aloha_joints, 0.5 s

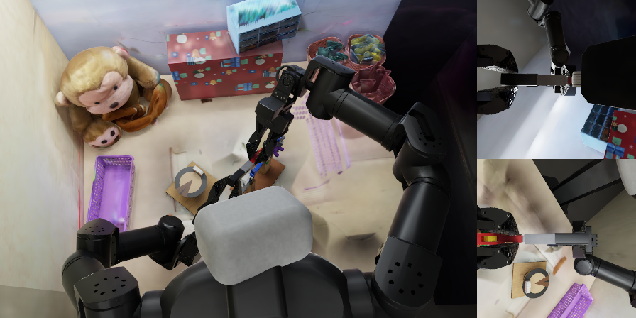R joints -77 -35 86 -78 -28 -11 87, 391 -51 239, -50 43 -75, 66 75 0, 12. L joints -39 33 -102 -76 158 70 -84, 317 14 290, 59 -52 62, 66 75 1, 20. Camera 6 15 1266, 35 -2 -93, -10 -99 -2
[-0.685, 0.579, -1.782, -1.318, 2.766, 1.225, -1.468, 0.21, -1.346, -0.612, 1.505, -1.364, -0.490, -0.186, 1.522, 0.13]

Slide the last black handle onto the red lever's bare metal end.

[-0.683, 0.558, -1.781, -1.287, 2.766, 1.234, -1.475, 0.00, -1.346, -0.612, 1.505, -1.364, -0.490, -0.186, 1.522, 0.00]
